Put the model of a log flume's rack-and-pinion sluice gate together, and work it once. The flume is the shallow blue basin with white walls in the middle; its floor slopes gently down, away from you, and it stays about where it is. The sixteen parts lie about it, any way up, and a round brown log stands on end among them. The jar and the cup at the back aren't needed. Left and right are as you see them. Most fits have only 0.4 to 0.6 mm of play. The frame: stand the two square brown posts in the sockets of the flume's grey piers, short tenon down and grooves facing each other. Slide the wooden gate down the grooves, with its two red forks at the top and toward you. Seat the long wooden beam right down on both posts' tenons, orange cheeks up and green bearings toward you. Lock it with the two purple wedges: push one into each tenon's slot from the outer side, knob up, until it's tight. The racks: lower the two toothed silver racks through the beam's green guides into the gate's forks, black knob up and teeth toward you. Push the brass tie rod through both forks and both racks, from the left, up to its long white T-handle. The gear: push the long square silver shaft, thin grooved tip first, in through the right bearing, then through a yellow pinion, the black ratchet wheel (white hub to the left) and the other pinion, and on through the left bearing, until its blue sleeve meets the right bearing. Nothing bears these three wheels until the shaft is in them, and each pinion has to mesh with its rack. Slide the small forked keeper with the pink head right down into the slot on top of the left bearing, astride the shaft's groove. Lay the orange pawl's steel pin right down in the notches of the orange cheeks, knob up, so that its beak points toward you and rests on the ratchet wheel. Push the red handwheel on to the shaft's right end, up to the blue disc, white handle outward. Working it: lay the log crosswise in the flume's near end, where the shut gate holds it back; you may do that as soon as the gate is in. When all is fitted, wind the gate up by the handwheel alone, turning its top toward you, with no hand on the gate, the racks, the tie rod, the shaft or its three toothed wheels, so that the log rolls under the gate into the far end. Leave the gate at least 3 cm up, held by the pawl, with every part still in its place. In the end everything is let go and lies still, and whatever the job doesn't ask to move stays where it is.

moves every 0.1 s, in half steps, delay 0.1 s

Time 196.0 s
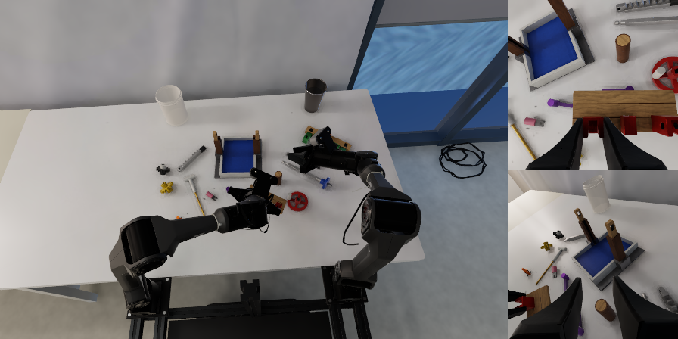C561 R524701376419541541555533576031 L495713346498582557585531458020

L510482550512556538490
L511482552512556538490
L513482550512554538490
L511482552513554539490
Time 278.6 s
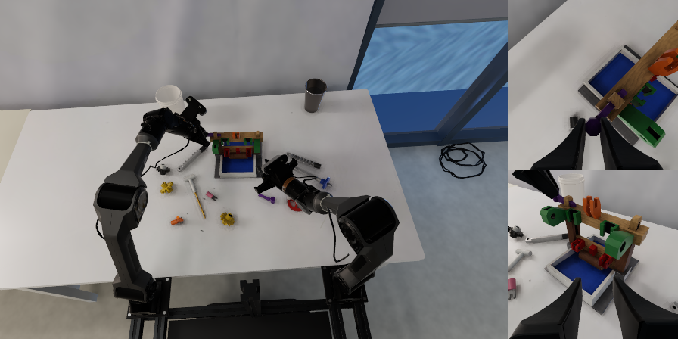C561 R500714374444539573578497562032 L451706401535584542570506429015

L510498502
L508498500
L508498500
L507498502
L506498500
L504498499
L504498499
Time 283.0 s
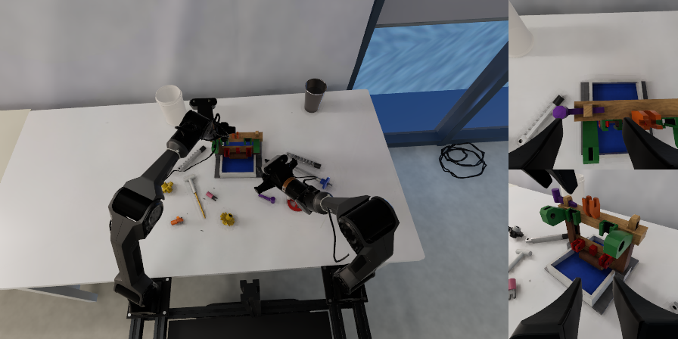C561 R500714374444539573578497562032 L460700398504585553600498496063

L475506514502496506500
L488504505
hold
hold
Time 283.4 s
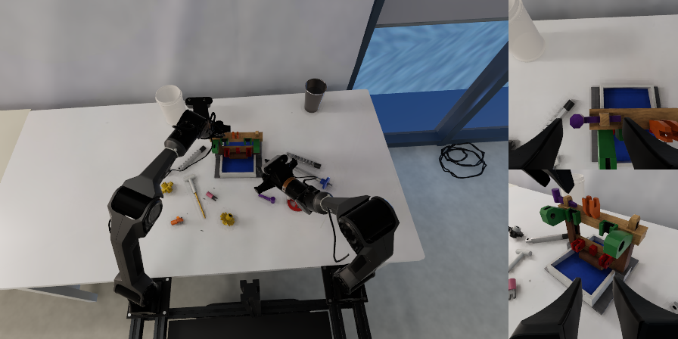C561 R500714374444539573578497562032 L456701400500584554600501498063

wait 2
L500506506
L498510510497500500500
L498516513
L499516514
L502512511
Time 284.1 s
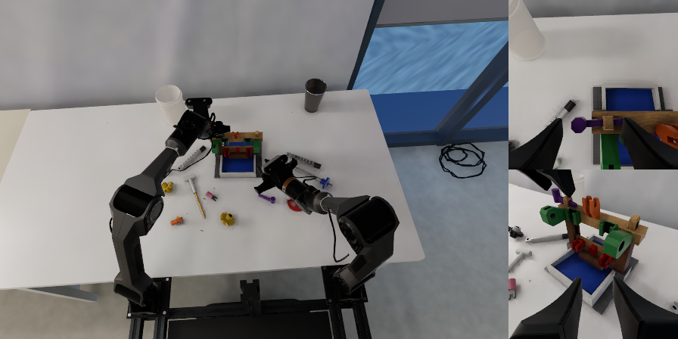C561 R500714374444539573578497562032 L455704401499585553600502499063

L506504510
L506502510
L506502513
L505502512
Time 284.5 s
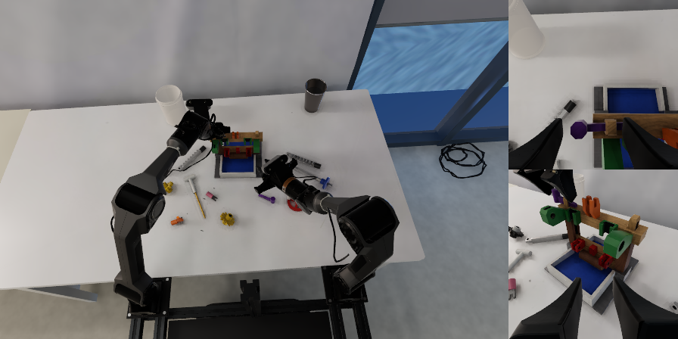C561 R500714374444539573578497562032 L455707403499585552600502500063

L505500509
L505496506
L505494506
L505494503
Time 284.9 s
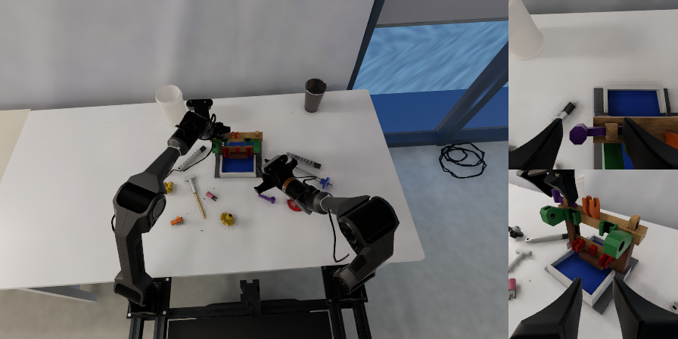C561 R500714374444539573578497562032 L455707403499585553600502500063

L505494503
L504496502
L501498501501502499471
L500500500500502500471
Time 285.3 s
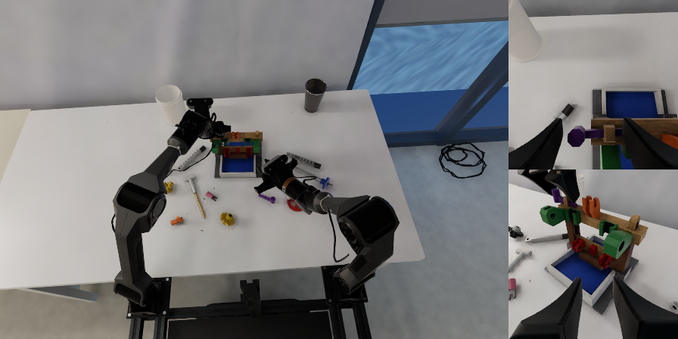C561 R500714374444539573578497562032 L456707404500585553600501499057

L499502499500500500483
L497502497499500501491
L499502499499500501491
L499502499499500501491
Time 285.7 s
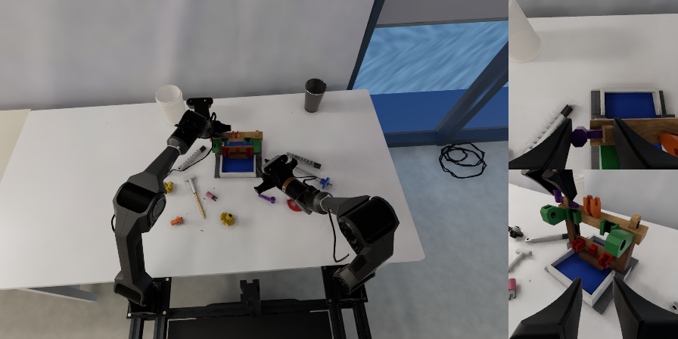C561 R500714374444539573578497562032 L456706404501585553600500499043

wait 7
R491510484487498498500 L500500497500500500522
R482520465476496497500 L501500499500500500522
R483540435455500492500 L502484490500500500514
R482552414443502487500 L503468479
